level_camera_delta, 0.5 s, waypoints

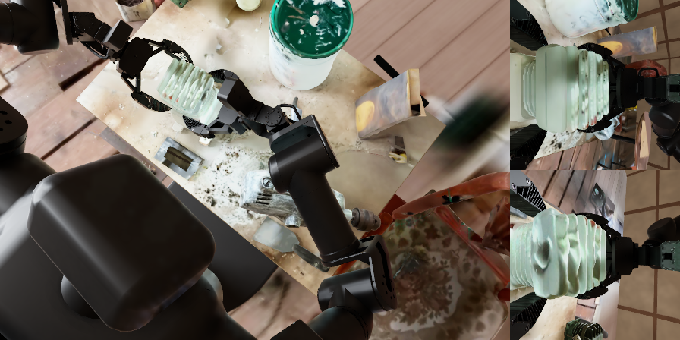R -143 847 285, -79 44 41, 46 -1 89, 104. L -165 851 298, 78 49 -40, -46 0 -89, 103. Camera 1017, 0 99 13, 100 0 0

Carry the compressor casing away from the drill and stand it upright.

R506499497500500500501 L497496503500500499502
